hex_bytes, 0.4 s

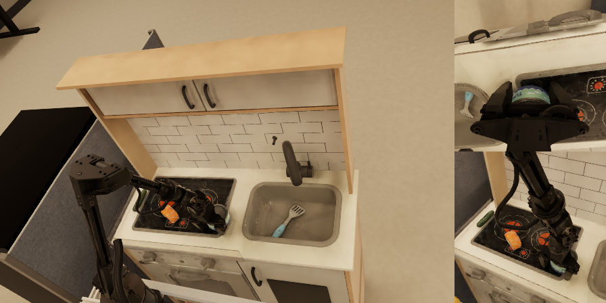R -290 827 546, 5 99 10, -92 0 40, 56. Camera 916, -21 70 68, 96 29 0

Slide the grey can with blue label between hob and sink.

50883E84B82E7E8A49000
